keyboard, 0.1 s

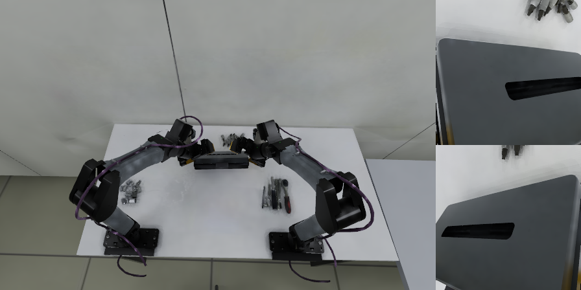R 107 828 451, -54 78 30, 78 60 -16, 93. L -61 834 450, 53 80 26, 81 -58 12, 93. Camera 947, 1 86 51, 100 -1 0

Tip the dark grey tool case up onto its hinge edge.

R> w7 k4 L> w7 k4
